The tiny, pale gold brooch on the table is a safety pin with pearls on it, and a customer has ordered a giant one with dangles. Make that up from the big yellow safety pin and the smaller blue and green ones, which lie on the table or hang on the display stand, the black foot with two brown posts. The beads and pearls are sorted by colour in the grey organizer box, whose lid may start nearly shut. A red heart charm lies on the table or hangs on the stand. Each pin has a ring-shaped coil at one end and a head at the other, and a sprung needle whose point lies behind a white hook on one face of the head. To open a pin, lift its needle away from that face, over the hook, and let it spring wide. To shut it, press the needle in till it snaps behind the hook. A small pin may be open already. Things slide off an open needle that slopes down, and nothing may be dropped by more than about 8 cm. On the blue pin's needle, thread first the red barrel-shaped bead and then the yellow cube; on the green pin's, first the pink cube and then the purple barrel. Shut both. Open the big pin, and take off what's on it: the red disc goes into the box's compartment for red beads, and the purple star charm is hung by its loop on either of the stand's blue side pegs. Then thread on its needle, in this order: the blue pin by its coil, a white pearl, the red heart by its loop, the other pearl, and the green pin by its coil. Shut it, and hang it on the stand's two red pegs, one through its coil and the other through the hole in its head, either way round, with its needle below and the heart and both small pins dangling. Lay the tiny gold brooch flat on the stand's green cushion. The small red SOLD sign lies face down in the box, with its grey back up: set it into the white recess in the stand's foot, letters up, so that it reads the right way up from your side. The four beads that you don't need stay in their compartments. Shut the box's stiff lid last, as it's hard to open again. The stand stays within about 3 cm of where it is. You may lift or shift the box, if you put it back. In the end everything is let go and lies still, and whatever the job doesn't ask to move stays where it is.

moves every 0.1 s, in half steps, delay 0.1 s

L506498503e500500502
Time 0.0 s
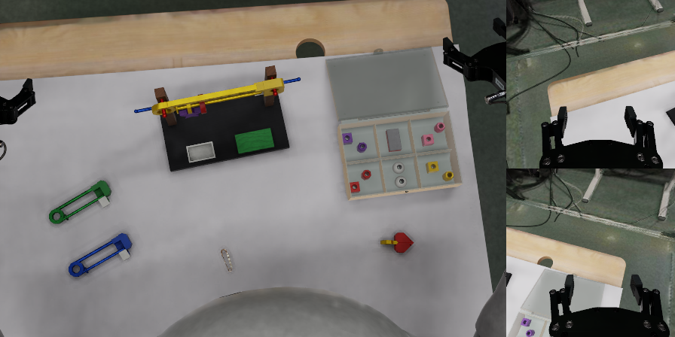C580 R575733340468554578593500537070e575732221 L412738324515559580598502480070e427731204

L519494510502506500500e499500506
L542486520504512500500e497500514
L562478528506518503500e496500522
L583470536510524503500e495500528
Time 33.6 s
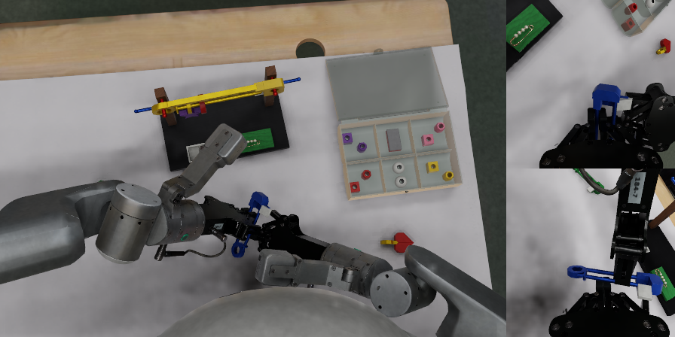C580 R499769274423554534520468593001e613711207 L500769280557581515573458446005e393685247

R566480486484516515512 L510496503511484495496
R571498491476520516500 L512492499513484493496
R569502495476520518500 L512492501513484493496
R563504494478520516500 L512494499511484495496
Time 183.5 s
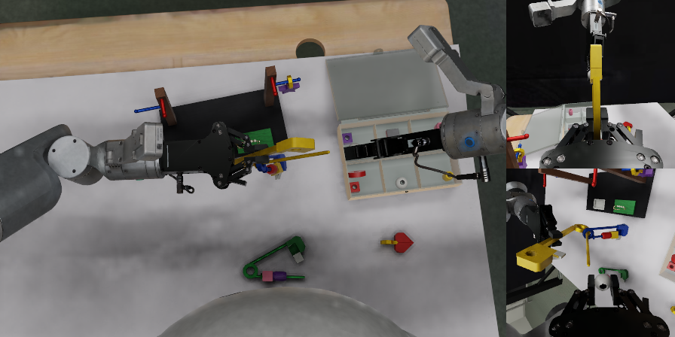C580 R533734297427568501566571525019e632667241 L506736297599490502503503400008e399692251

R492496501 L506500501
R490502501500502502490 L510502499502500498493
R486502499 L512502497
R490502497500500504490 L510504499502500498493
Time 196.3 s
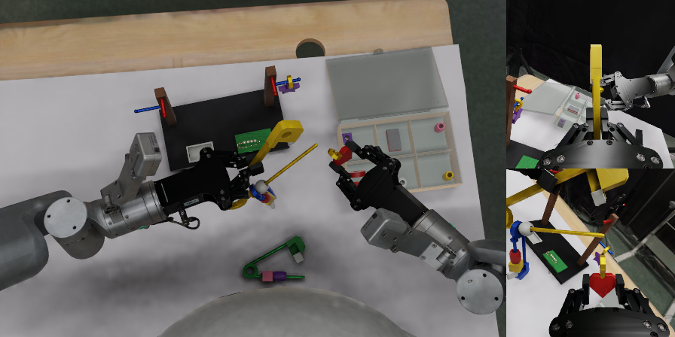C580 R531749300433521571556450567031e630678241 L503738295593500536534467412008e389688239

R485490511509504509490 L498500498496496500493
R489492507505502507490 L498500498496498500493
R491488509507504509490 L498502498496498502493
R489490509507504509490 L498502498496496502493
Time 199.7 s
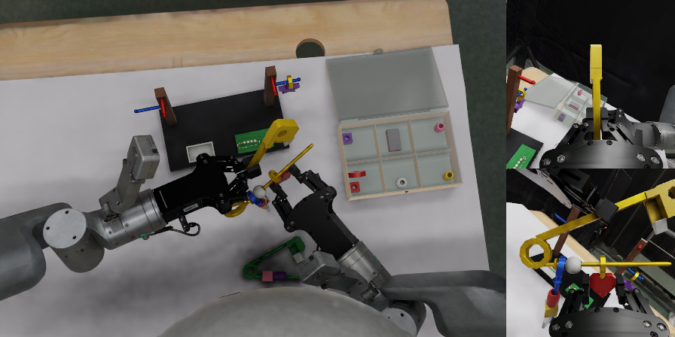C580 R509756293437500577568451555031e614705245 L502738294591503540538461416008e387687237

R496504496
hold
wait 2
R500500500500502500514
R500500500500502500509
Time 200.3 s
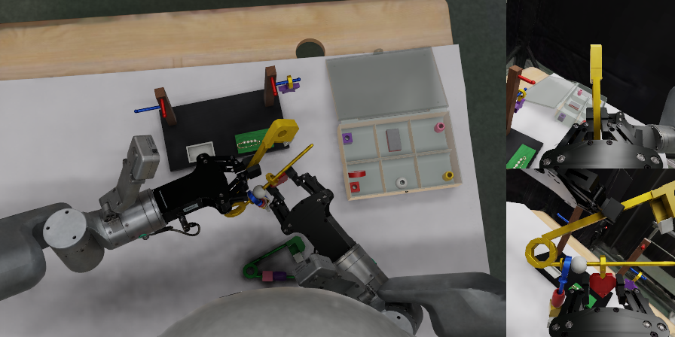C580 R509756292437500577568451555031e613706245 L502738294591503540538461416008e387687237

R500500500500500500508
hold
hold
hold
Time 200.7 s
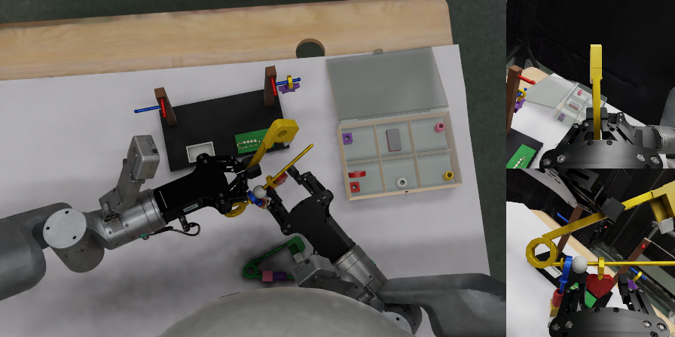C580 R509756292437500578568451555039e613706245 L502738294591503540538461416008e387687237

R522500480496502500488
R542502460492504497488
R540506458492502497491
R536512483482508494500
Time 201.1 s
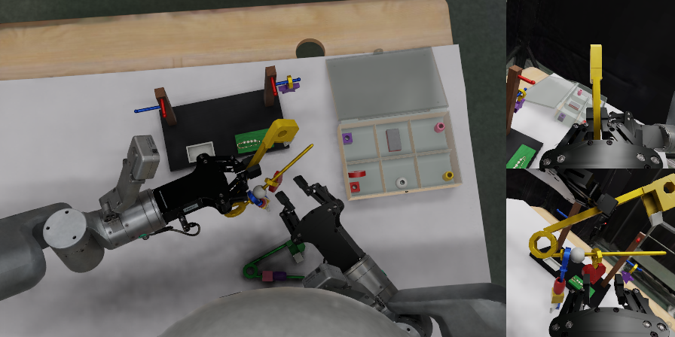C580 R513756288438503578568452555029e616703243 L502738294591503540538461416008e387687237

R536514502471512493500e530472477
R536512506467514491500e532466477
R539512510467516491500
R535510510467514491500
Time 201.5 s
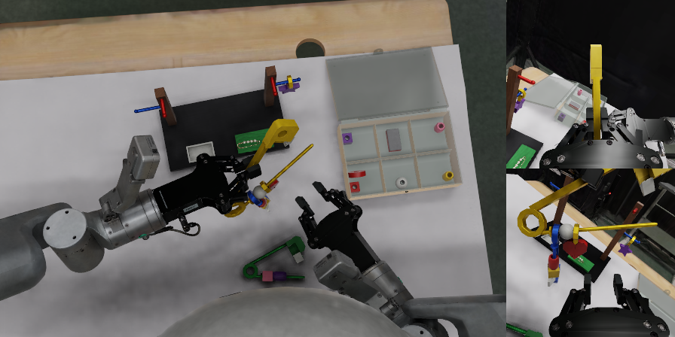C580 R521760287446523581570460559027e622698239 L502738294591503540538461416008e387687237

R535508512469514491500
R535506514469514491500
R535506514469512491500
R535504516469512491500
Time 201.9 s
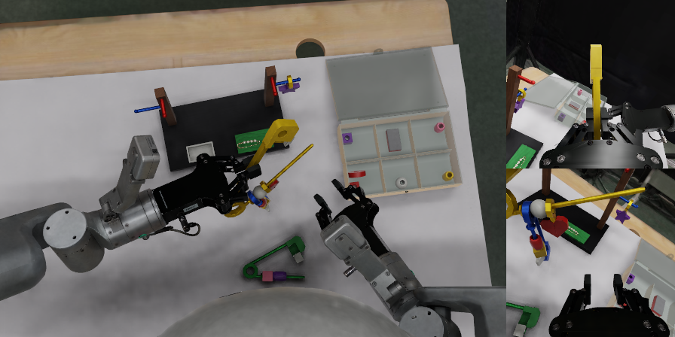C580 R528764289457547577574470560027e626692238 L502738294591503540538461416008e387687237

R535504516469514491500
R533504515469514491500
R533504515469514491500
R532504517471514491500
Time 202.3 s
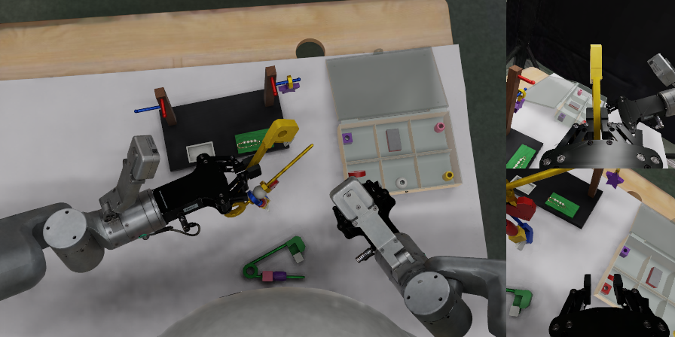C580 R536767290468568566578479559027e628686239 L502738294591503540538461416008e387687237

R532504519471514491500
R532504519471512491500
R534504519471512491500
R536506520471514489500
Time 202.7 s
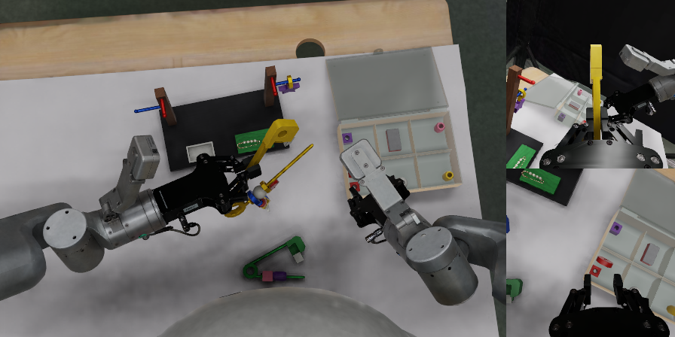C580 R543769292479584549582488555027e628684241 L502738294591503540538461416008e387687237

R534506521471514489500
R530506521471514491500
R534506521471514491500
R518502518484508494500
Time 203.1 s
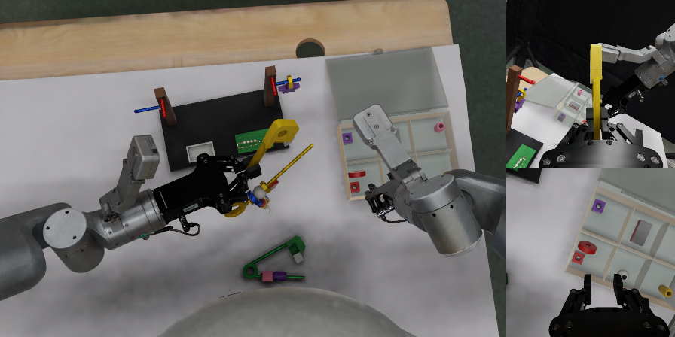C580 R550772293490595529587494549027e626684246 L502738294591503540538461416008e387687237

R516502518486506495500
R520506506479508494500
R521504514482508494500
R509500511492504497500
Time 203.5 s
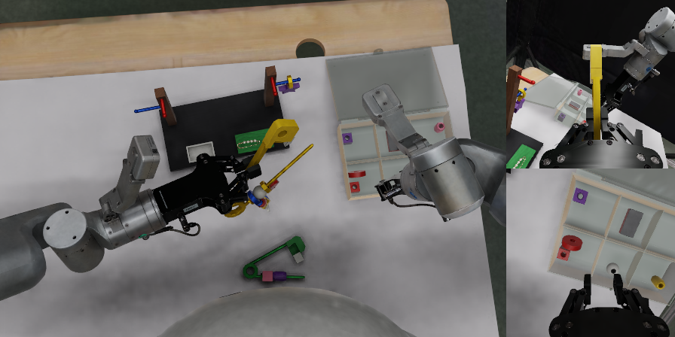C580 R555774295496599516590497544027e624684249 L502738294591503540538461416008e387687237

R507500509492504497500
R510502505490504497500
R511502509490504497500
R509502507490504497500
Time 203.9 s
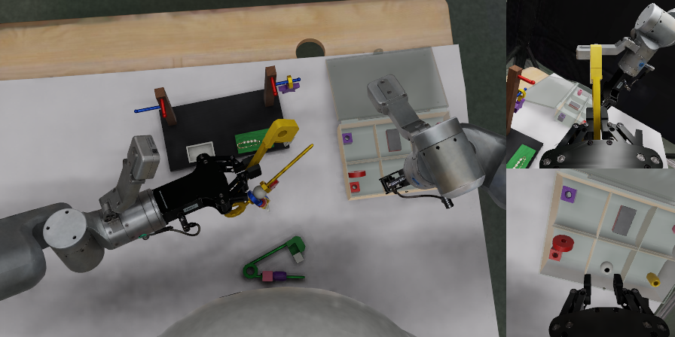C580 R557774296498600509591498542027e623685252 L502738294591503540538461416008e387687237

R509502507490504495500e489488525
R510502505490504495500e491484525
R507498509
R501498506
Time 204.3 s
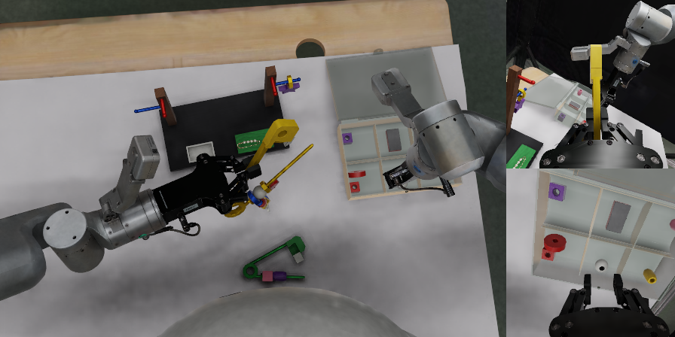C580 R559775297501600502592498539027e621683255 L502738294591503540538461416008e387687237

hold
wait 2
R500516496
R502532496
R501538492
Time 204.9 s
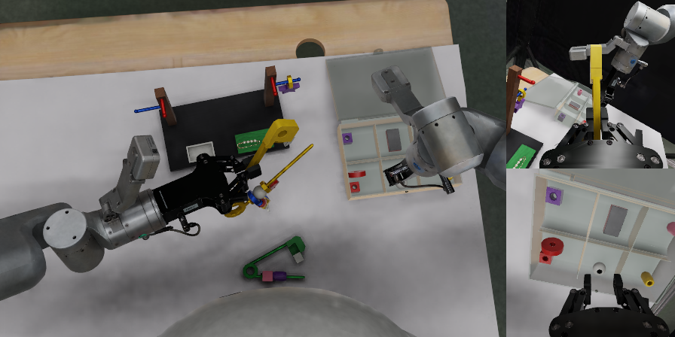C580 R559776297501600502592498539027e621684256 L502738294591503540538461416008e387687237

R499532494
R498526496
R500520496
R500518496e497496508
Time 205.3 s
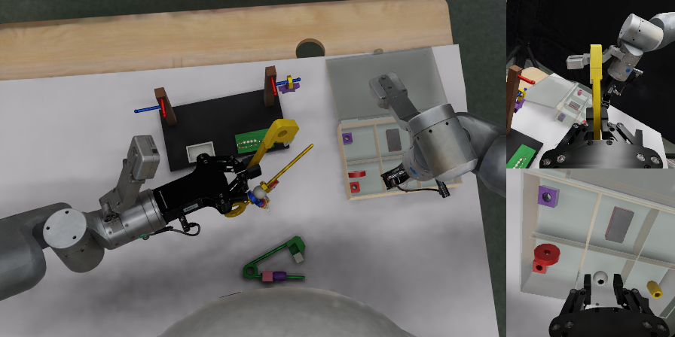C580 R559782297502600502592498539027e620686256 L502738294591503540538461416008e387687237

R498510498e499492508
R500506502
R498508502
R500512500
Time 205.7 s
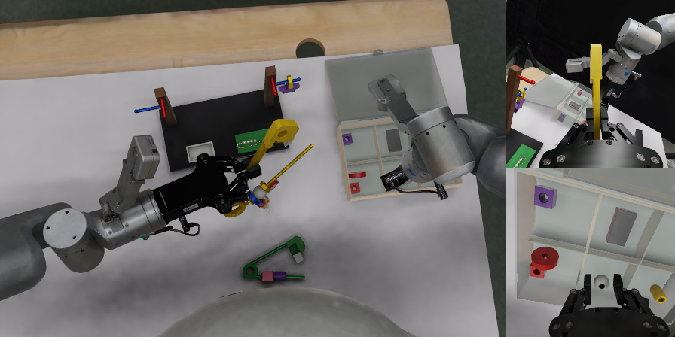C580 R559784297502600502592498539027e619686257 L502738294591503540538461416008e387687237

R500514498
R500510496498500502494
R498506496498500502494
R500502498500500500475
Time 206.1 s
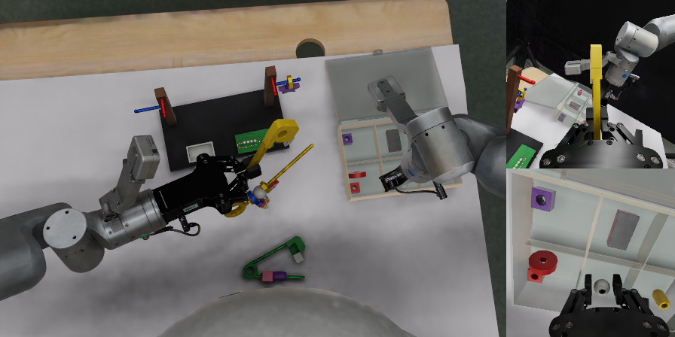C580 R559786297501600501592499539024e619686257 L502738294591503540538461416008e387687237

R500502498500500500478
R500502498500500500482
R500502498500500500482
R498502498500500500482
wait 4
R498470500500500504490 L504498500502504500493
R498440502 L508498499506508499493
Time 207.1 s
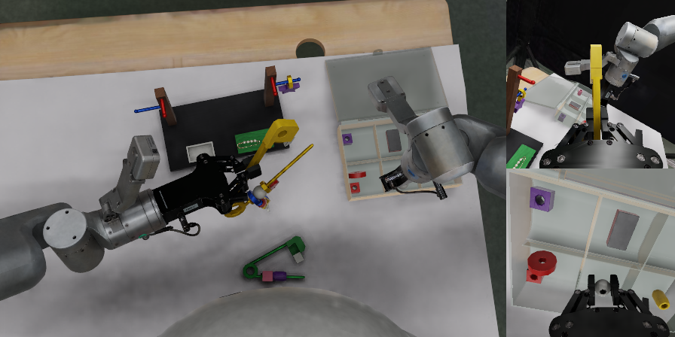C580 R559785296500600501592499539019e619686257 L502738294592503540538461416008e388687237

R503432510502500504490 L510496503508508499493
R495432514500500516490 L510496503508508499493
R492428515500502524490 L510494503510510499493
R496430518502502522490 L508496503510510499493
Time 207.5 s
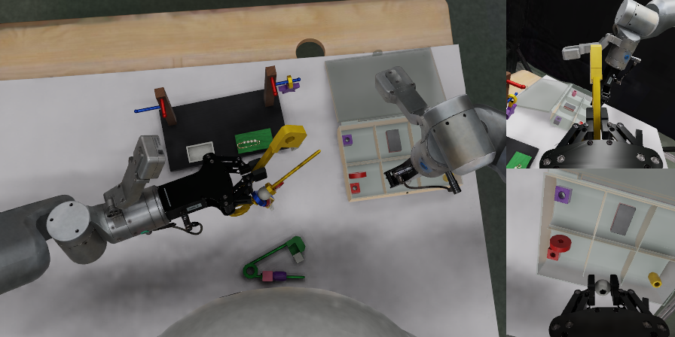C580 R558773297492600499592508539019e623680254 L504738293594500534532465412008e389688239

R483434506501502528490 L510494505510510497493
R472434499498502536490 L514494503512512497493
R486458499500502520490e516472479 L510496505508508499493
R486460497500502520490e514472479 L508496505508508499493
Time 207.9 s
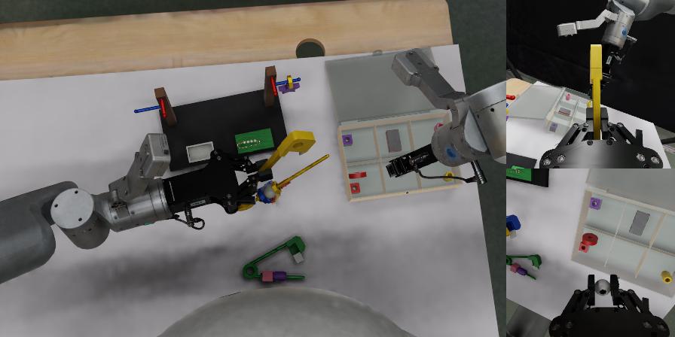C580 R554761297472596499589527538019e628675248 L506738293597497526524471407008e391690242

R469444493499502532490 L510496503510512499493
R470434497500504536490 L514494503514514497493
R468434495500504538490 L516494504514514497493
R471438491498504536490 L514494503512514497493
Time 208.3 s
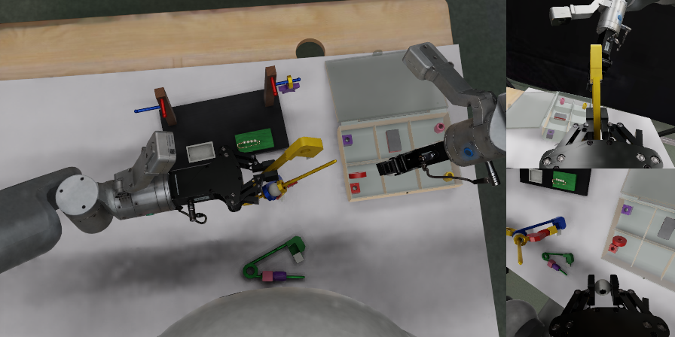C580 R547749296450586498580547536019e631670242 L509737292598494517515477404008e394691246

R477446492499504530490 L512494503510512497493
R482462496500502522490 L509496507508508499493
R484470496498502518490 L508496505508506499493
R486472497498502516490 L506494505508506499493
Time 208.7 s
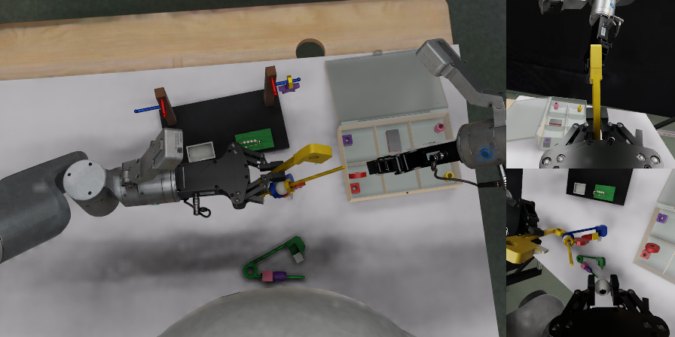C580 R541739294433574498569563534019e633667237 L511737292599492508507483402008e397692249

R488476499501502514490 L506496505506504499493
R490480499501500512490 L504494504504504498493
R492484497499500510490 L504496502
R496486500499502506490 L503496506504502500493
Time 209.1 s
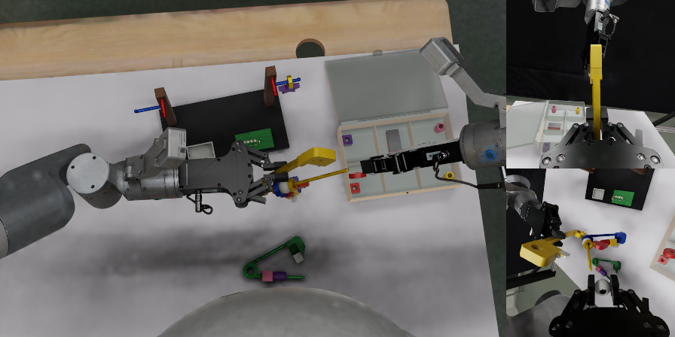C580 R538735293426567498563570534019e633667236 L512737292600492504503486401008e399693250

R498490500500502504490 L501496506
R494496499 L504496504506504499493
R490500499500500504490 L506496503506508499493
R486502499 L510496503508508499493
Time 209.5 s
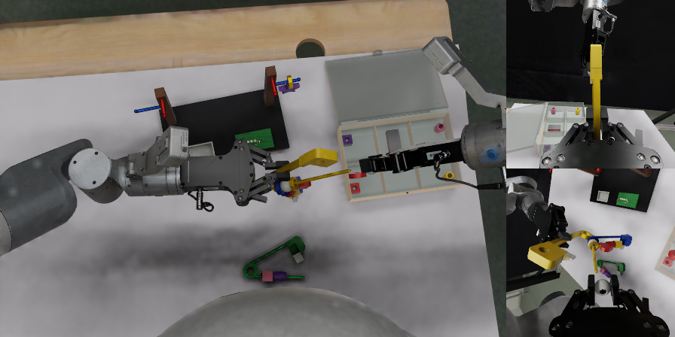C580 R537734293424565499561572533019e634666235 L513737292600491501500489401008e400693251

R490504499 L506494505506504499493
R496502500 L502496504
L500496504
L500496504
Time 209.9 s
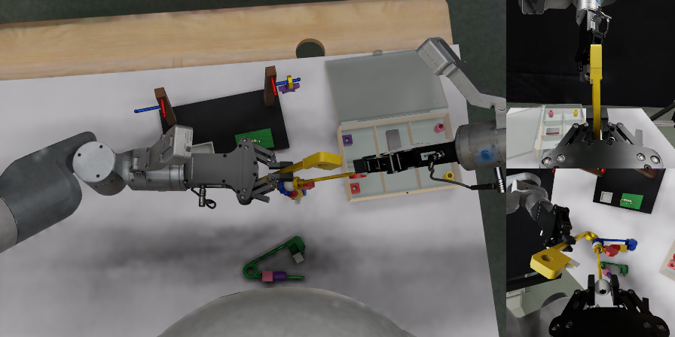C580 R536734293424564498560573533019e633667236 L514737291600491497497492400008e401693253

L500496504
L500496504
L500496504
L500496504
L500496504
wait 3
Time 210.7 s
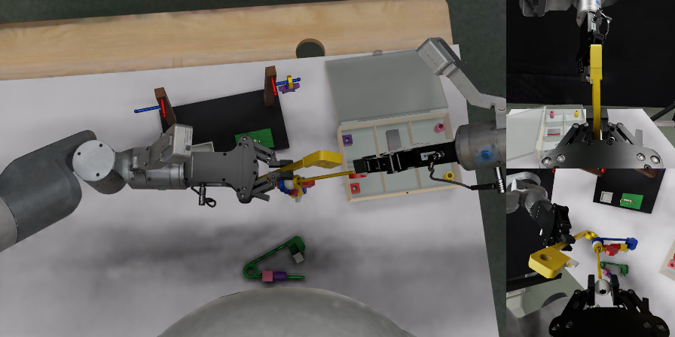C580 R536734293423564498560573533019e633667236 L514736292600491498497492400008e401693253

hold
R498500498
R496500496498498502490
R494502495
R492506497
R490506499
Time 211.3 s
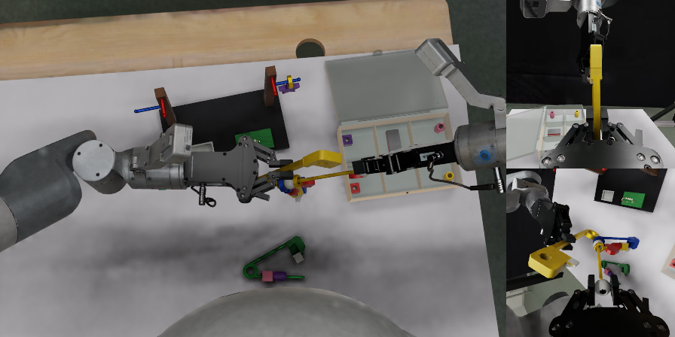C580 R535734293423564497560573532019e633667237 L514736292600491498497492400008e401693253

R490506499
R490506499
R490506499
R494502499
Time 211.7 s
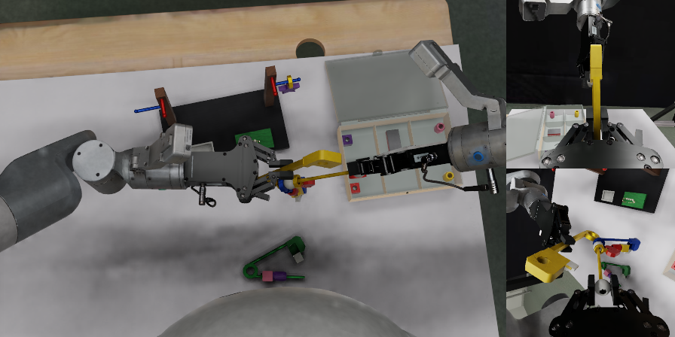C580 R534736293423564497560573533019e633668238 L514736292600491498497492400008e401693253

hold
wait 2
R488510499
R476518500
R472522497
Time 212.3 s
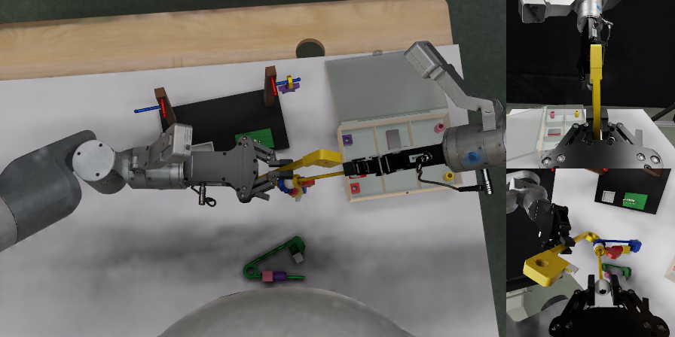C580 R532737293423564497560573533019e632669239 L514736292600491498497492400008e401693253

R476518498
R480514498
R488508499
R492506499
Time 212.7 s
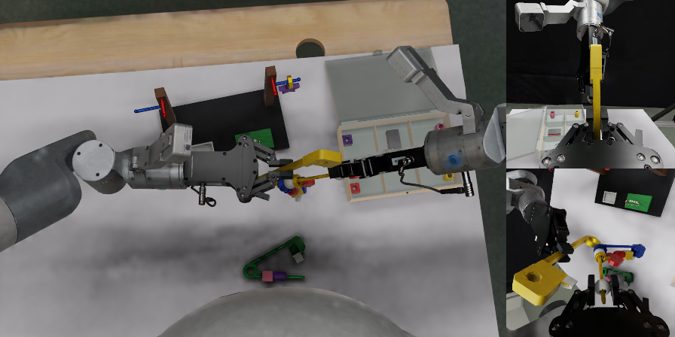C580 R528740292423564497560573533019e631672242 L514736292600491498497492400008e401693253

R492508499
R488508499
R488508499
R488508499
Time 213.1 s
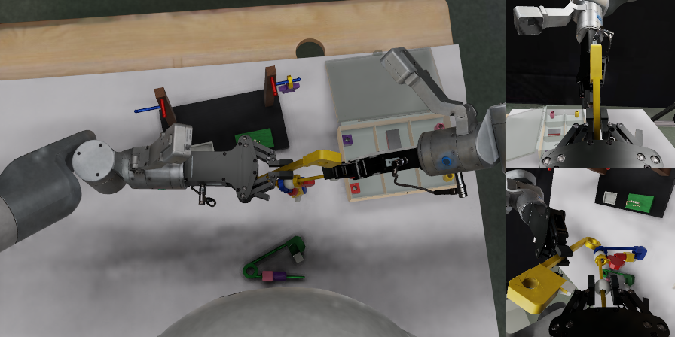C580 R526742292423564497560573533019e630673243 L514736292600491498497492400008e401693253

R490508499
R494504499500500500514
R498502500500500500509
R500500500500500500507
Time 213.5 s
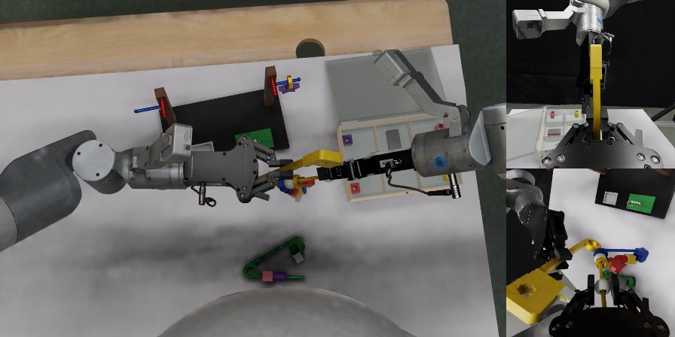C580 R524743292423564497560573533023e630674244 L514736292600491498497492400008e401693253

hold
hold
hold
hold
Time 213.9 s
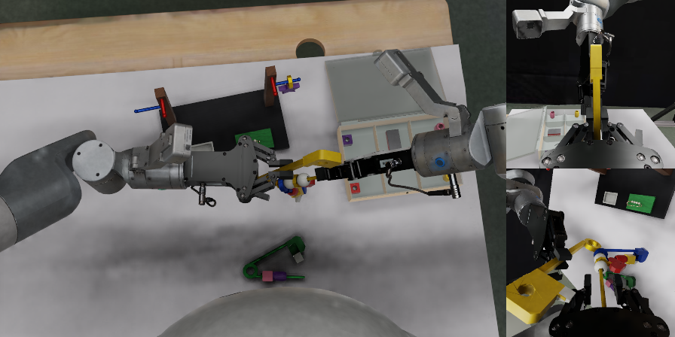C580 R525743292423564497560573533027e630673243 L514736292600491498497492400008e401693253

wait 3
R520482500
R542464502
R553454509 L494502501
R554454507 L488502503
R528480497512488499529 L483502506
